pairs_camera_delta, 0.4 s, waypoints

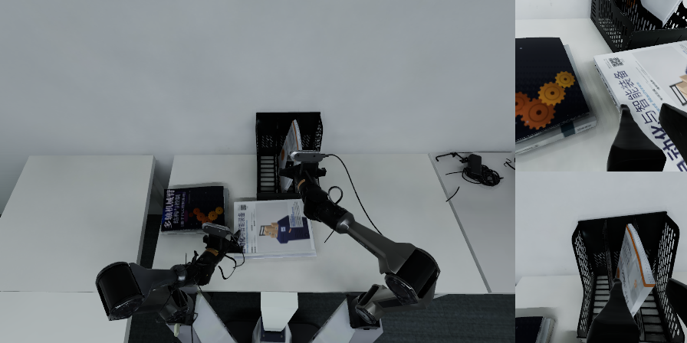R 130 -38 887, -9 -55 83, 99 2 13, 50. L -88 215 969, 36 -37 86, 93 19 -31, 35. Camera 1021, -3 -55 -83

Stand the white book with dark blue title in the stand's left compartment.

R: position x=+12 y=+13 z=+15 rotation rx=-3.0 ry=+3.0 rz=+2.0 grip=+1 | L: position x=+1 y=+1 z=+0 grip=+1
